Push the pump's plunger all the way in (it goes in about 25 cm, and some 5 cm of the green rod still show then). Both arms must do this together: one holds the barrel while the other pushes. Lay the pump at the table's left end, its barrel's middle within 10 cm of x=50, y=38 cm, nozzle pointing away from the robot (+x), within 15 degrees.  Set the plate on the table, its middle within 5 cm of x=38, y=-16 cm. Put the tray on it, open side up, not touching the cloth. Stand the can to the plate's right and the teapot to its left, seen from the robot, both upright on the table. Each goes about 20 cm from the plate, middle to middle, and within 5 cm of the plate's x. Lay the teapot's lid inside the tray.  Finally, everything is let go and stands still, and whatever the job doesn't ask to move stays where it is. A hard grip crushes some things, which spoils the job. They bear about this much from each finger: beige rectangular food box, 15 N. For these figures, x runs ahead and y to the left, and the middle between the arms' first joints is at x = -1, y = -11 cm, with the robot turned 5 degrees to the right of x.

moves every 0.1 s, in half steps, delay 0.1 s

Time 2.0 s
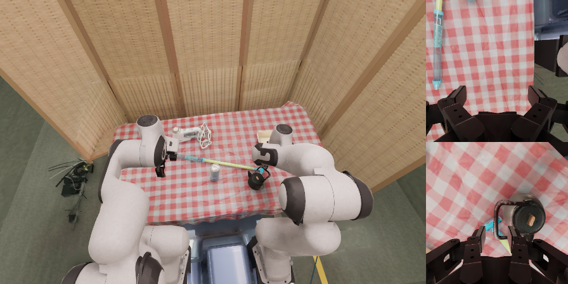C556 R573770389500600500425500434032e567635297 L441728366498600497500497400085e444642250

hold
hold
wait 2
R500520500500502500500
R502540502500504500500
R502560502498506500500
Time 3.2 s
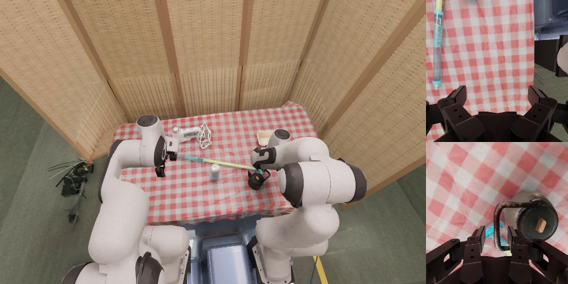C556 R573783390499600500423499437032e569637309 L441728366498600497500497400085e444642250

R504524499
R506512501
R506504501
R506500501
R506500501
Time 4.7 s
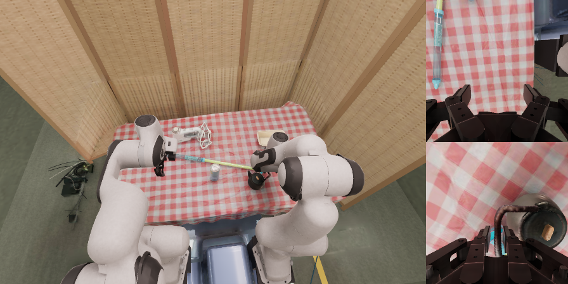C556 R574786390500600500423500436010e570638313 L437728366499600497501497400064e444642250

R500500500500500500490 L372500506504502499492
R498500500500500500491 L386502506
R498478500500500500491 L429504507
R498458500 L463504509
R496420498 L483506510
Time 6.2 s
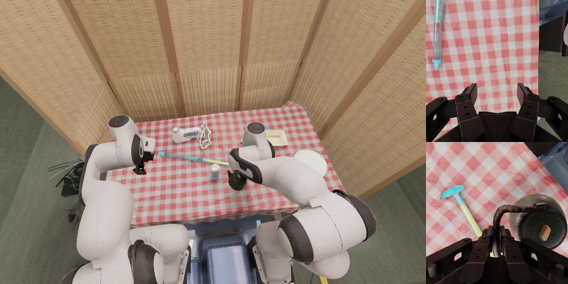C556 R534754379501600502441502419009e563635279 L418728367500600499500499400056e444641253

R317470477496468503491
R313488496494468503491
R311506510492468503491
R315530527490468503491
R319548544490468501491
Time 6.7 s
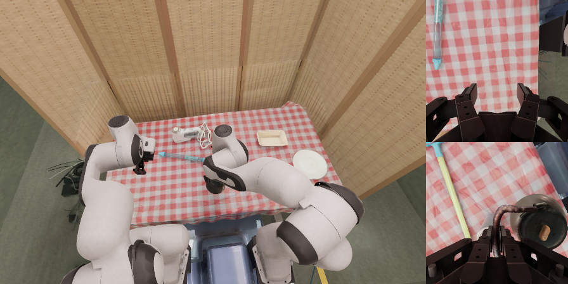C556 R502751377501600504460504408009e559636287 L418728367500600499500499400056e444641253

R331568559492472503491
R340580568492474503491
R356584570492478503491
R366582568494480503491
R381576562494482503491
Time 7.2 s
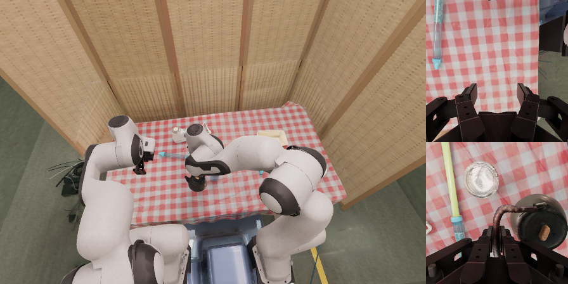C556 R476765387501600502477502403009e551642316 L418728367500600499500499400056e444641253

R394570557496484503491
R414564545498488502491
R429562537500490502491
R448554526500494500491
R463548518
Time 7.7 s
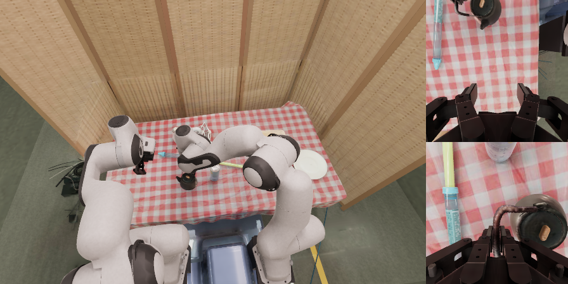C556 R463781395500600500484500401009e544654334 L418728367500600499500499400056e444641253

R474534511
R481522508
R483504506
R486498502
R488498500
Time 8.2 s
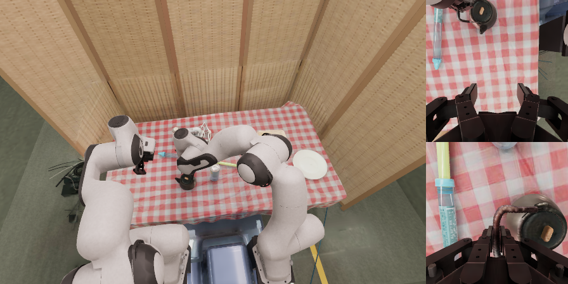C556 R461786396501600500485500401009e541658339 L418728367500600499500499400056e444641252

R488498500
R488498500
R492498501
R494498499
hold
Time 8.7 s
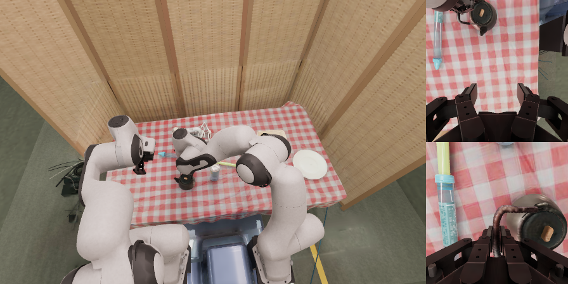C556 R460786396500600500485500401009e540659339 L418728367500600499500499400056e444641252

hold
hold
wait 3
R502498500500500500531
R502498500500500500531
R502498500500500500528
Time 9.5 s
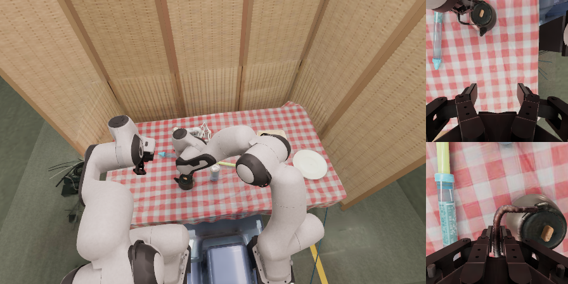C556 R460786396500600500485500401020e540659339 L418728367500600499500499400056e444641252

R502498498500500500520
R502474498500500500511 L512514514500502498500
R502450498 L523526527
R510422501 L544552554501506494500
R518398500 L564574581499508490500
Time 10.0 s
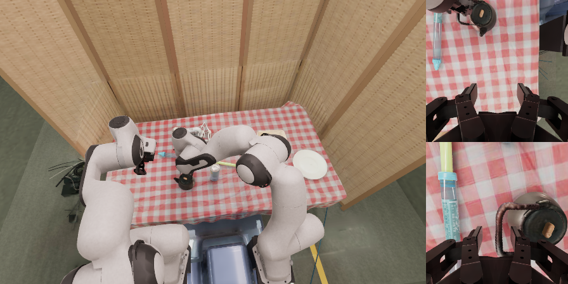C556 R459783398499600502484501401040e541657338 L419730368500600500499500400056e443640256

R558410517496498501500 L582594603498510488500
R592432534 L590608616496510485500
R635462551496496503500 L593614625494510485500
R662486559495496505500 L590614630494510485500
R677498551497496508500 L590612634494510487500
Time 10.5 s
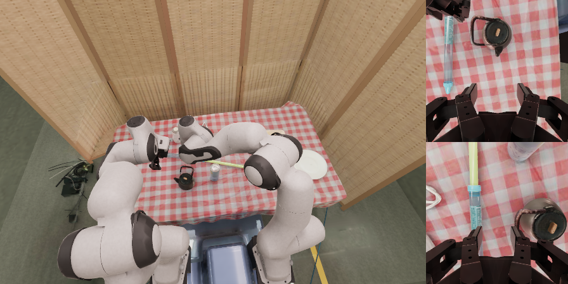C556 R472771408497600502482501402040e548651334 L434747384508600500492501400056e441636275

R678500543499496510500 L590612636494510487500
R680498525501496510500 L589614638494510487500
R680494511503496510500 L589616638496512487500
R681492491503496508500 L586614634496510487500
R682492477503496508500 L584612630498510488500
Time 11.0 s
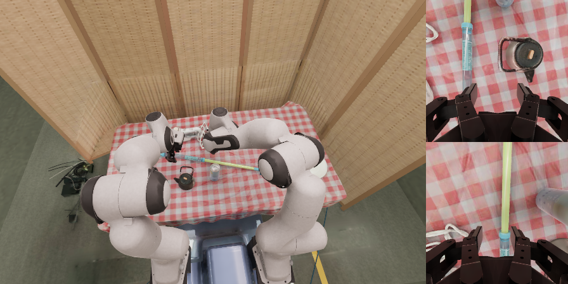C556 R505772419490599501481499402040e560647331 L450765404515599497485500401056e443638305

R682498461503496508500 L570596612497508490500
R680502448505496509500 L558582596499506492500
R678510432505496509500 L540556570499504494500
R674516417505498509500 L526536548
R663520408503498506500 L516520532
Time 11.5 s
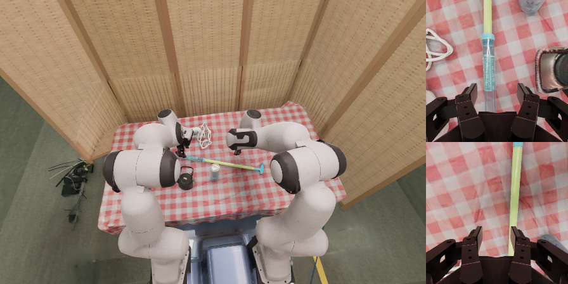C556 R538774414483599502480499402040e567642322 L458777416519598495480499402056e447644323

R652522402503496506500 L513512524
R622518413503496504500 L514512518
R594514425506496503500 L514512516
R555506447504496501500 L512514514
R527500463504494501500 L509512509
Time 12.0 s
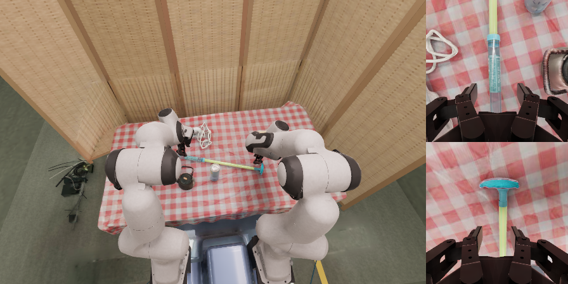C556 R561778403479598503478499402040e570639315 L459777418520598496480500402056e447646326

R509496475504494501500 L505508507
R503496480504494501500 L502504502
R503498480
R503500480 L496496499
R502500482 L496496498
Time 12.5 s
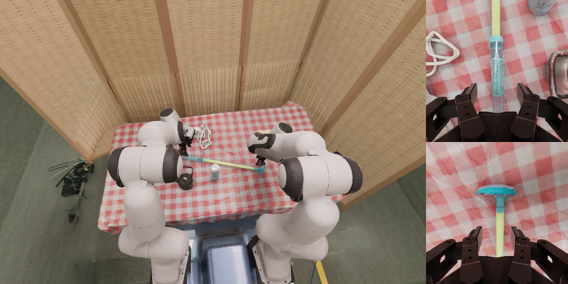C556 R562778401479598504480500402040e570638313 L460779420521598495480499402056e447647328

R502500488 L496496498
R501498494 L499496496
L501496496
L501496496
L501496496
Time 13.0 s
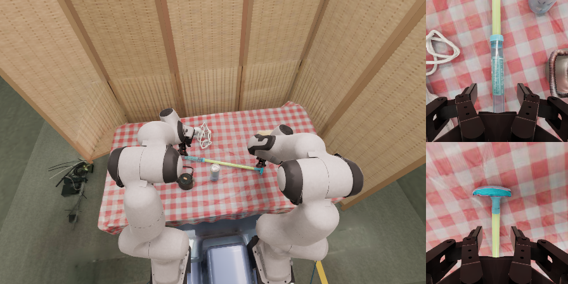C556 R562778399479598504481501402040e569638311 L460779420521598495480500402056e447647328

L499496496
L499496496
L499496496
L501498496
L501498496
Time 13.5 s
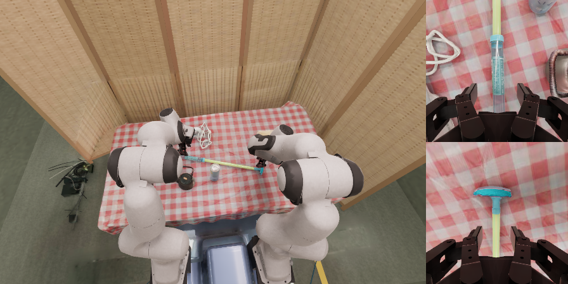C556 R562778399479598505481501402040e569638311 L460778420520598496480500402056e447647327

L501500496
L501500494
L501500496
L501500496
hold
hold
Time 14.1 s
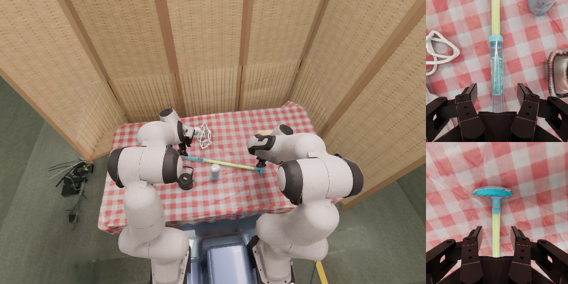C556 R562778399479598504481500402040e569638311 L460778419521598496480500402056e447647327

hold
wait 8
R500520500 L500522500
R502540500 L500542500
R502564502 L500566500500498500500
R502582502 L501586504
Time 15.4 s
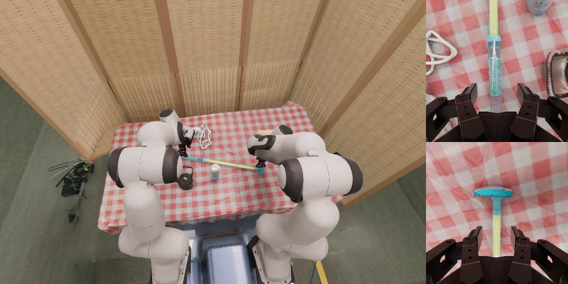C556 R562781400479598505481500402040e571639315 L460780418520598495480499402056e448647328

R502586502 L503594508
R500582502 L503592510
R499570504 L502582514
R499558506 L500570516
R501544508 L499556520
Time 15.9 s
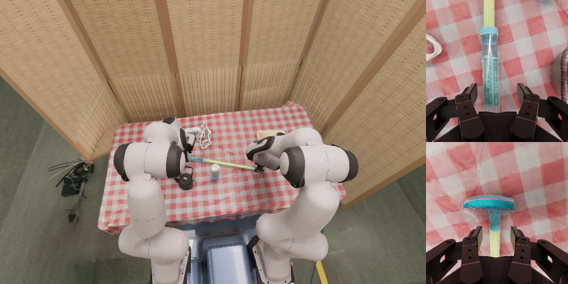C556 R562795399479598504481500402040e575644326 L460794416520598494481498402056e449652334

R501536508 L499546522
R503522508 L499532524
R503512506 L499524524
R503506506 L499518524
R505502505 L499514522
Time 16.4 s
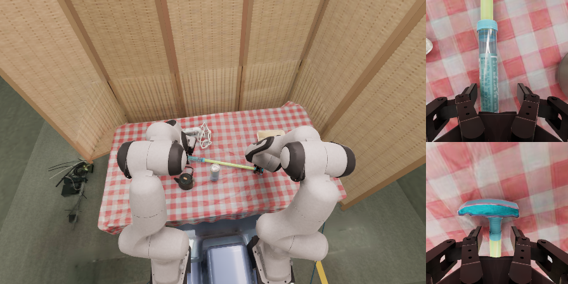C556 R562799399478597504480499402040e577647331 L460798416519598494481498402056e449654337

R505500505 L499514522
R506500503 L499514520
L500514518
L498512512
L501508508
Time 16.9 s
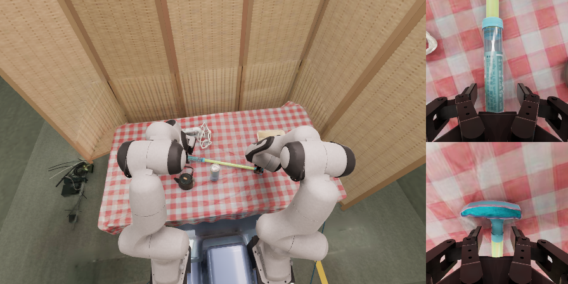C556 R562799400479598504481500402040e577647331 L460800419520598495481499402056e448655339

L502502502
hold
L500496498
L500496498
L498496498
L498496498
L498496498
L498496498
L498496498
L499496496
R498500498498500500460 L499496496500500500460
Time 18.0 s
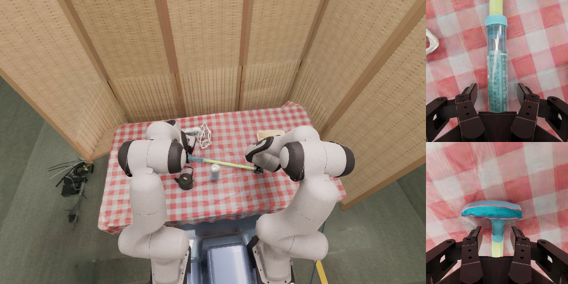C556 R562800400479598504482500402040e577647331 L460800419521598496481500402056e448656340

R498500498498500500460 L499496496500500500460
R498500498498500500464 L499496496500500500460
R498500498498502500473 L499498496500500500460
R498500498498502500482 L499498496500500500465
R498500498500500500483 L499500496500500502474
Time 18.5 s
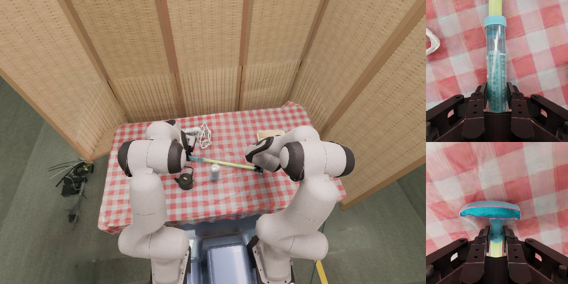C556 R562800400480598504481500402017e577647331 L460800419521598496481500402026e448656340

R498500498500500500483 L501500496500500502475
L501500496500500502475
L501500496
L501500496
hold
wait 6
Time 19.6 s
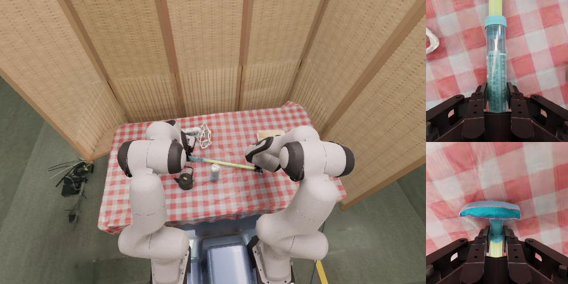C556 R562800400480598504481500402017e576647331 L460800419520598496482500402026e448656339

hold
R500490516 L504490517
R502478534 L508480533
R476474547 L509476541
R451472556 L509476541
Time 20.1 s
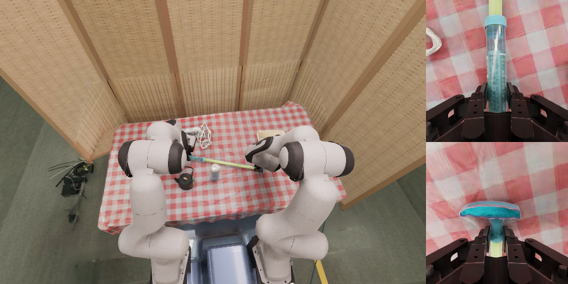C556 R562799401480598505481501402017e575647331 L460798421519598497481501402026e449656339

R409476553 L506482531
R379482549 L503490521
R361490545 L504496513
R355494544 L503500510
R355498546 L505500511
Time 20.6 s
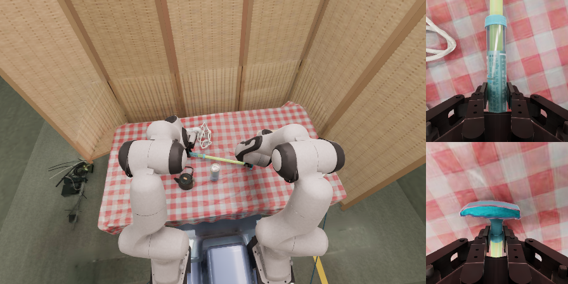C556 R542796407480598505480501402017e568648333 L461796424519598497481501402026e449656339

R357500548 L505502511
R361502549 L505504511
R365504547 L503506508
R375504545 L501506508
R386504542 L499506506
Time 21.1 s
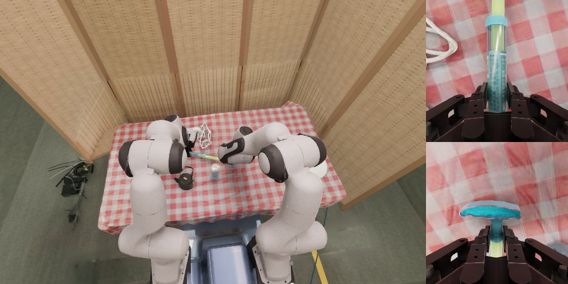C556 R516795412480598505479501402017e559652337 L461796424520598495481499402025e449656340

R402502538 L499504506
R413502535 L499502504
R430500529 L499500504
R442498527
R463498522
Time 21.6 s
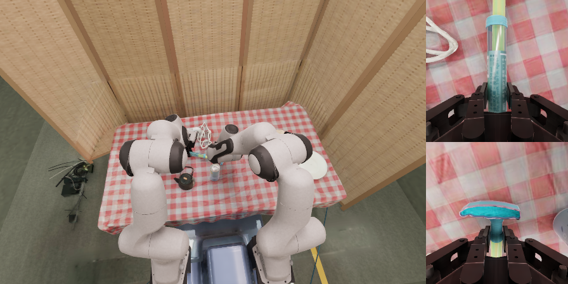C556 R501796416479598505480501402017e552655340 L461796425520598495481499402025e449657340

R478498517
R486498514
R488498513
R488498513
R489498511
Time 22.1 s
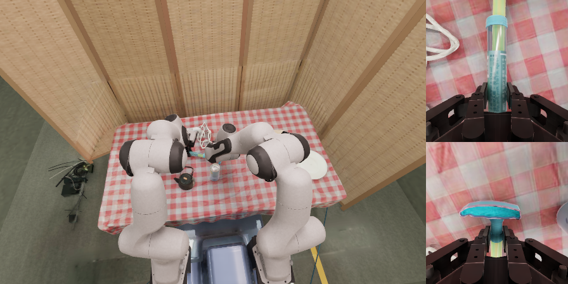C556 R500796417480598505481501402017e551656341 L461796425520598495482499402025e449657340

R489500509
R489502507 L504500497
R491502505 L506500497
R494502503 L509500495
R494500503 L509498495
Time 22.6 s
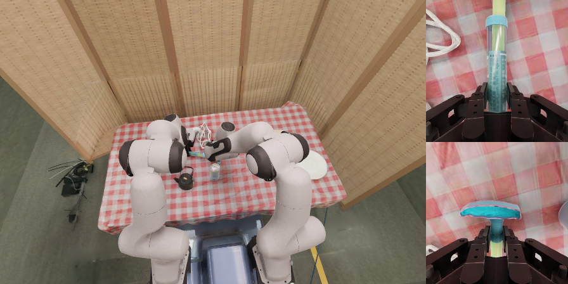C556 R499796418480598504481500402017e551657341 L460796426520598496483499401025e449657341

R496500503 L509498495
R494500503 L509498495
R494500503 L509498495
R494500503 L509498495
R494500503 L509498495
R494500503 L509498495
R494500503 L509498495
R494500503 L509498495
R494500503500500502520 L509498495
R494500503500500502520 L509498495
R494500503500500502520 L509498495
R502500500500500500511 L497498496
